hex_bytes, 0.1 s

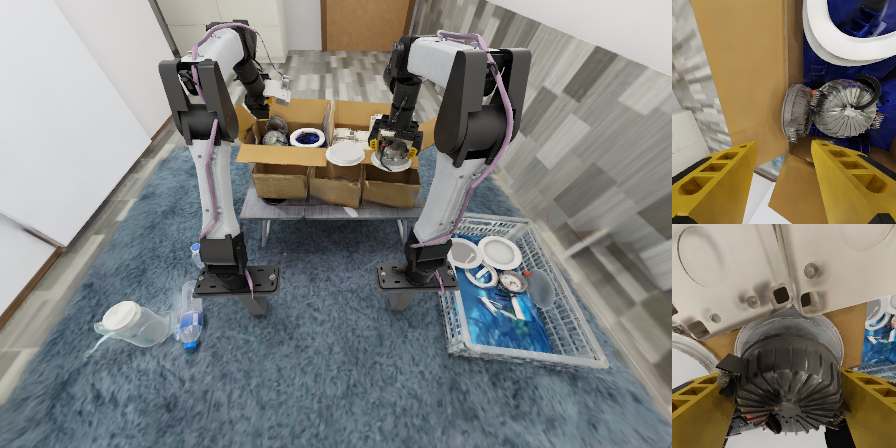R 171 387 571, 2 100 3, 94 -1 -35, 87. L -225 363 774, 11 88 47, -5 47 -88, 54. Camera 799, 1 79 61, 100 -2 0

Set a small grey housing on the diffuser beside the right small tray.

800800800800800800271800800800800800800716
